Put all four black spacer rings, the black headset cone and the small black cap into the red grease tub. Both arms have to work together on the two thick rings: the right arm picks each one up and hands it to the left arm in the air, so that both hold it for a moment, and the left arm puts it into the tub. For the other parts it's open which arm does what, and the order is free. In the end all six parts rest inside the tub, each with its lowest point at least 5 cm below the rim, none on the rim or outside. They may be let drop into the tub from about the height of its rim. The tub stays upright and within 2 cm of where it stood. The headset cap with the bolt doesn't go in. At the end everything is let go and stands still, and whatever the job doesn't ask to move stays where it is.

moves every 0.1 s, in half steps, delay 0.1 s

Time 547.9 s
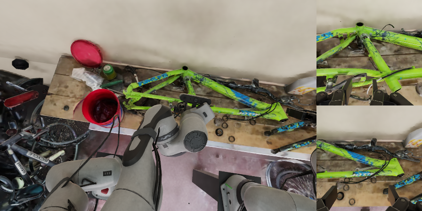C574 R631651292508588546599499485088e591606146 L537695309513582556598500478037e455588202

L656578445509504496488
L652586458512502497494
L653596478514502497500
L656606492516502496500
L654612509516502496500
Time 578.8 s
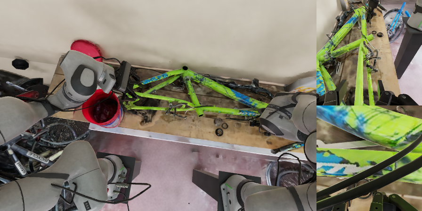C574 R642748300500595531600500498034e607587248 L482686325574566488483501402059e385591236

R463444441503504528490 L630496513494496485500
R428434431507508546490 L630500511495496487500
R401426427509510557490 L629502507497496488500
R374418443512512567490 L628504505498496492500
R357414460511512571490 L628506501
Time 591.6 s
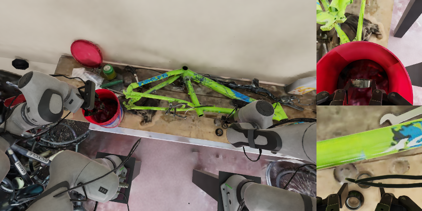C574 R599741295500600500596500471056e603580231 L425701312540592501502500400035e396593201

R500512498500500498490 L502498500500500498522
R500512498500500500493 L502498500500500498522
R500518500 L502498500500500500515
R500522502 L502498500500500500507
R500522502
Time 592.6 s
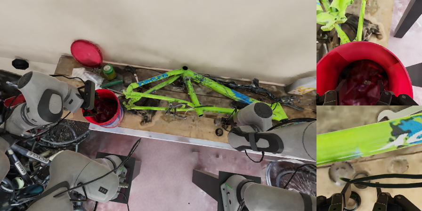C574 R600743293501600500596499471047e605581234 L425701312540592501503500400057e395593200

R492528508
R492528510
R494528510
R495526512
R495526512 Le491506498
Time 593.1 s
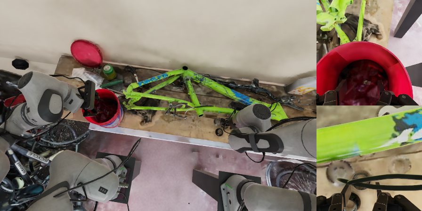C574 R599746292501600500596499471047e606582237 L425701312540592501502500400057e395593200

R495524514 Le491506498
R495524514
R495524514
R495524514
R495524514
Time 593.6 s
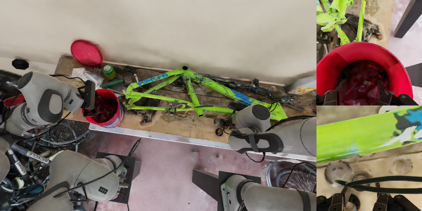C574 R599747292501600500596499471047e607583239 L425701312540592501502500400057e395593200

R495524514
R495526514
R495526514
R495528514
R497530513
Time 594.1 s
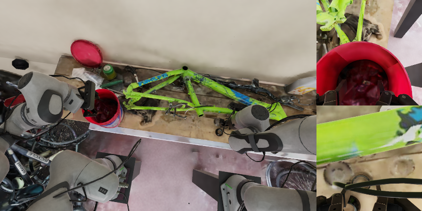C574 R599749292501600500596499471047e607583240 L425701312540592501503500400057e394594200

R497532513
R497532513
R497532513
R500500500500500500500 L500500500
R500500500
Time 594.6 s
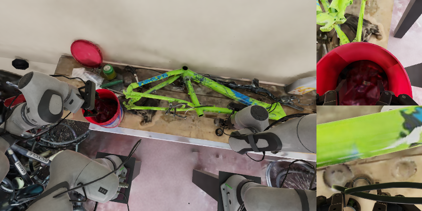C574 R599750293501600501596500471047e607584242 L425701312540592501502500400057e394594200

hold
hold
R504500499500500500460
R504500499500502500460
R504500499500502500460
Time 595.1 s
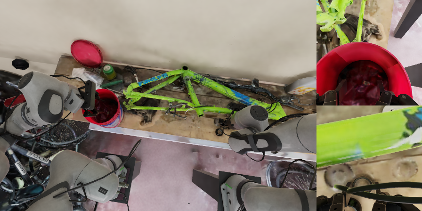C574 R599749293501600502596500472040e606584242 L425701312540592501502500400057e394594200

R503504497498502500465
R503504497498502500466
R503504497498502500466
R501504498
hold
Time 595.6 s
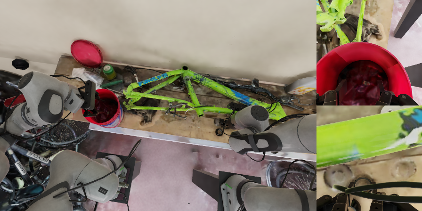C574 R599749293501600502596500471034e607584242 L425701312540592501503500400057e394594200

hold
hold
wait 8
R500494498 L496492501
R498486499 L492486502
R487462499 L472470511
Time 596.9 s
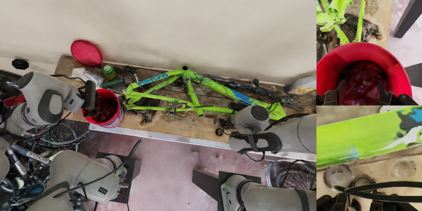C574 R599749293500600501595500469034e606584241 L425701312540592501502500400057e394594200

R476440502 L453456519
R448412504501494498490 L418452534
R425392503503494497490 L389456545
R398380503505492497490 L361478553
R380374504505492497490 L339500558
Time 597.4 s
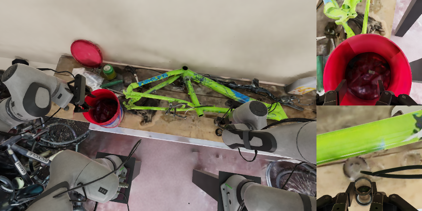C574 R590740294499600499595501468034e601580230 L415694316540592502504500400057e394593201

R362376506506492499490 L327530559499506504500
R351378512505494503490 L321548559496510511500
R341384515505496505490 L318572549497512523500
R335390516504496507490 L319588543498516533500
R328400518504496509490 L326608529500518543500
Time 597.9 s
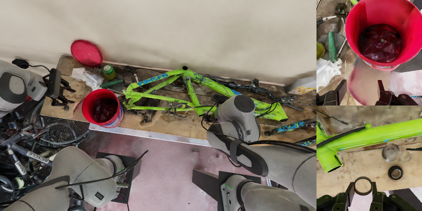C574 R565719294499600501596502473034e593577208 L386700325538592502503501400057e389590216

R322408519502496510490 L335620516501518547500e503484616
R316418521500496510490 L358628498501518547500e494496596
R312424522500496510490 L377630486500518545500
R306434523498496511490 L406622477502516536500
R301442526496496511490 L428618474503512532500
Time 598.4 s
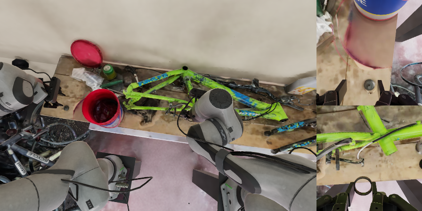C574 R535703296494600505597507476034e591578204 L360722327513599499493499400057e387589235

R300454531496494511490 L456598478503508522500
R299460535496494511490 L475578483504506516500
R299470537495494512490 L490550494504502507500
R297476537495496512490 L496532499e480516503
R294484540495496512490 L496518501e485510495
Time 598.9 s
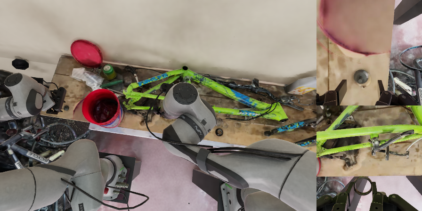C574 R501693298488599506597513480034e588579219 L353737323500600497489497401057e382592242

R292492541495496512490 L496512501
R290502541495498512490 L496510501506500499500
R291510545494498510490 L496508501506500499500
R294522549496498509490 L496508501506500499500
R294530550496498507490 L498508500
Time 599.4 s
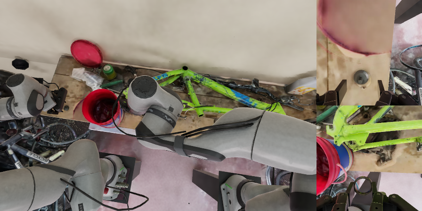C574 R467689301481598505597519483034e579588242 L353738323499600498489498401056e381593242

R303544553497498507490 L500506498
R311554553499500506490 L502504500
R335568551
R359578547501502504490
R397578543
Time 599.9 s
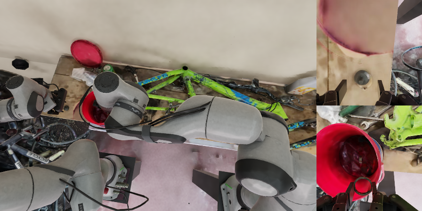C574 R436694305476597503596524486034e561607255 L353739324500600500489500401056e380594241

R425572540 L499498496
R455554535 L499498496
R474536531
R486522526506502499490
R493514522506502499490
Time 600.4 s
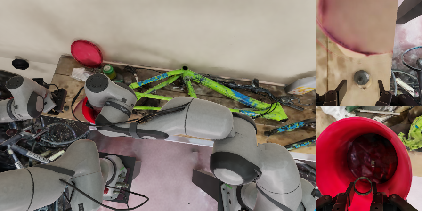C574 R425703307474597501595526485034e551620258 L352739323500600500489500401056e380594241

R494512520507500496490
R496514519507500496490
R496516517505500497490
R495516514
R496514509
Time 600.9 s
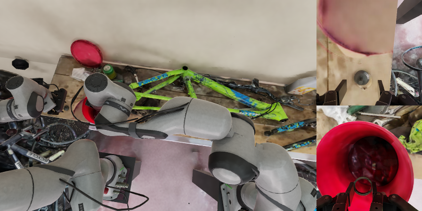C574 R425703309474597503596526486034e550621258 L353739323500600500489500401056e380594241

R497508507
R499502504
hold
R502496500
R501496498
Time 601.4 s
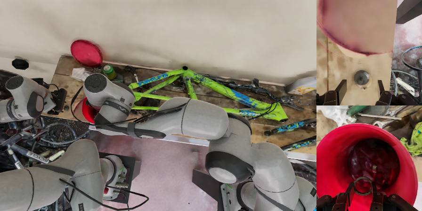C574 R424705310475597503596525486034e549623258 L353739323500600500489500401056e380594241

R503498497
R503498497
R503498497
R503498497
R503500497
R503500497
R503500497
R503500497
R503500497
R503500497
R503500497
R503498497
hold
R502496500
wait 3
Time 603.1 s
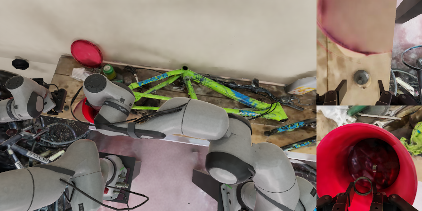C574 R424705310475597503596525486034e549623258 L352739323499600500488500401056e380594241

hold
hold
R502502500500500500523 L500506502500500498488
R500502500500500500523 L499512504500500498488
R500500500500500500523 L499512504500500498492
R498500500500500500517 L499518506
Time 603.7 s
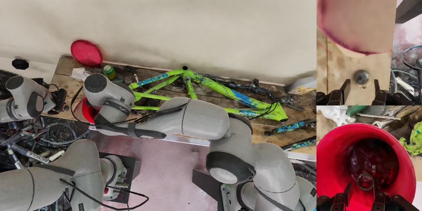C574 R424705310475597503596525486045e549623258 L352739323499600500488500401044e380594241

R498500500500500500508 L498524509
L498524511
L497526513
L493528516
L492524518
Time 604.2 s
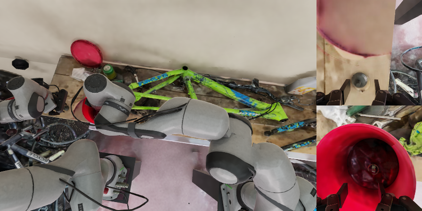C574 R424705310475597503596525486057e549623258 L353741322500600499488499401045e380594242

L492526518
L492528518
L492526516
L492526518
L492524518
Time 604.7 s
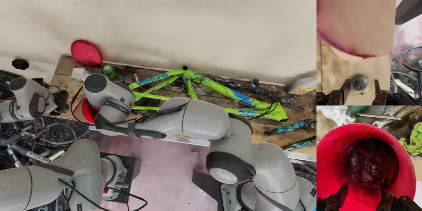C574 R424705310475597503596525486057e549623258 L353743322501600498488498401045e378596242

L490524519
L490522519
L490522519
L492522518
L492522516
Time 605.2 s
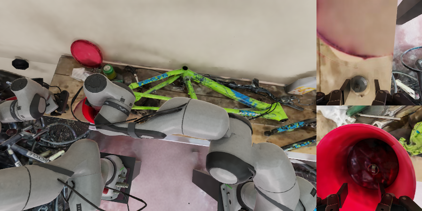C574 R424705310475597504596525486057e549623258 L353745322501600498488498401045e377597243

L492522516
L492522516
L492522516
L492522518
L492524518
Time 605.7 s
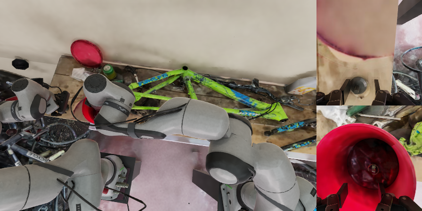C574 R424705310475597504596525486057e549623258 L353746322501600498488498401045e376598243

L492526518
L492526518
L492524516502498501460
L492520516502498501460
L492518516502500501460
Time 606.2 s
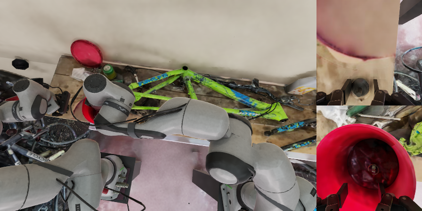C574 R424705310475597504596525486057e549623258 L353748322501600498488498401037e375599244

L492516516502500501467
L492516516502500501468
R500500500 L500500500500500500468
L500500500
hold
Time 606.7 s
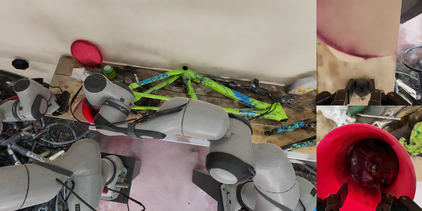C574 R424705310475597504596525486057e549623258 L353748323500600498488499401032e375599244

hold
R502492500 L500492500
R506482501 L500482500
R524464498500498498500 L507454504499496496490
R546446493 L514430505500494492490
R586436488497496495500 L527396510498490484490
R625432481496494491500 L540374511497486480490
R666448471495492489500 L560360511496482474490
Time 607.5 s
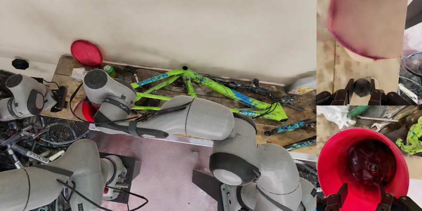C574 R427699311475597502596525484057e553618257 L355738328507600501493502400032e378596240

R695466464497490486500 L576354509497478470490e560456441
R716490457497490486500 L595354502496476466490e553464430
R723508454499490486500 L606356498497474462490
R725522451501490487500 L620366488499474461490
R722528450502490489500 L633374481500474463490
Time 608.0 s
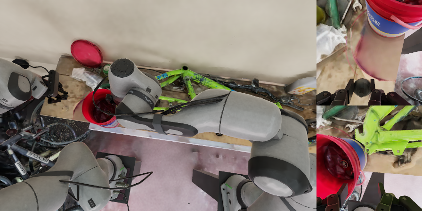C574 R456693309481598495597518486057e571600254 L371711331525597503507501400032e388589229

R720534450502490489500 L648392467501478471490
R719536453504490489500 L658408455503484477490
R717540455505490488505 L664436439502488483490
R714544456506490490505 L667458426503492487490
R712548456506490490506 L654492421504494489490
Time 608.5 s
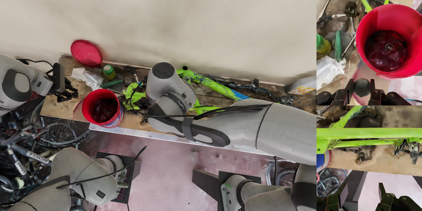C574 R492699303487599489599512490060e585586240 L396694326536593505517499401032e394589212

R712550458505490488500 L639518418502496491490
R709552461507490488500 L603538433503496493490
R705554464507490488500 L574550450505496497490
R701556463505490488500 L542542470506496499490
R699560464505490488500 L523532482504496501490
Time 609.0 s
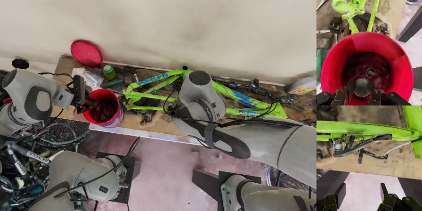C574 R526708297493599485600506493064e591579225 L417698314541591505517497402031e396594199

R697564464506490490500 L508518492
R697568462506490490500 L501508498
R692572461506492492500 L500504498
R688574462507492494500
R674576463507492494500
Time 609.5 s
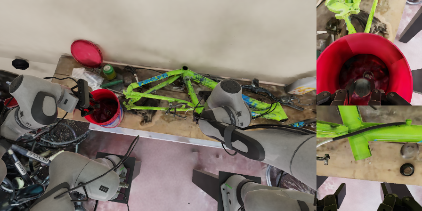C574 R560719293498599483600502495064e594578218 L419701313541591506518498402031e396594197

R664578464507492494500
R635578464507492494500
R609582466507490494500 Le491512488
R572576473505490495500 Le490512492
R544568477503490495500
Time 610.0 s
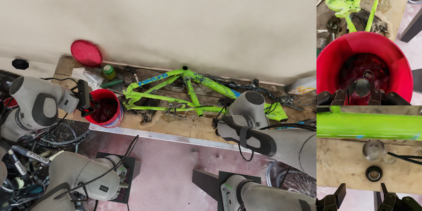C574 R585732288498599485600501494064e598578221 L419701312540592507519499402031e396595196

R523548484503490497500
R514532490503490497500
R511520493503492497500
R511512493503492497500
R511510493503492497500
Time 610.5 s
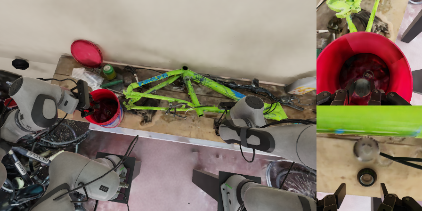C574 R588738286499599484600501495064e599579227 L419701312540591508520500402031e395596195

R511510495503492497500
R509510494503494497500
R504508493
R501504494
L497500503
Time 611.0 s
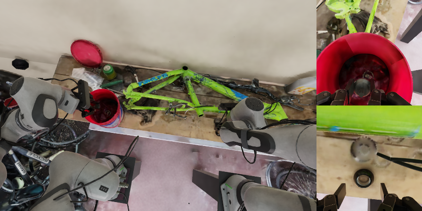C574 R589739286500599486600500499064e600579228 L420701312540591507519499402031e395596195

L495500503
L495500503
L495498503
L496500501
hold
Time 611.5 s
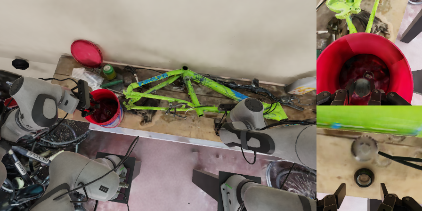C574 R589740285500599486600500499064e600579228 L419701313540591507519499402031e395596195

hold
hold
R500504500 L498500499500500500524
R500508500 L498500500500500500524
R499522496 L500500500500500500524
R500536492 L500498500500500500516
